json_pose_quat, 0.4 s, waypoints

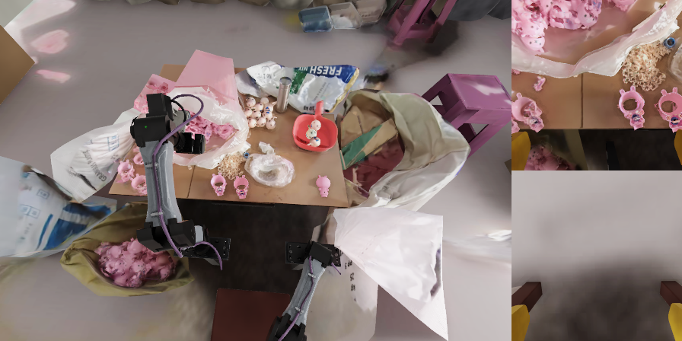R -469 8 191, -19 -1 -98, 1 100 -1, 88. L 271 264 717, 47 2 -88, 1 -100 -1, 93. Camera -156 12 1336, 49 1 -87, 6 -100 2
{"right": {"position": [-0.469, 0.008, 0.191], "rotation": [0.095, -0.008, -0.995, 0.004], "gripper": 0.088}, "left": {"position": [0.271, 0.264, 0.717], "rotation": [0.007, -0.970, -0.003, -0.241], "gripper": 0.093}}

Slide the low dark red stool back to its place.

{"right": {"position": [-0.473, 0.007, 0.139], "rotation": [0.129, -0.002, -0.992, 0.001], "gripper": 0.090}, "left": {"position": [0.270, 0.264, 0.717]}}
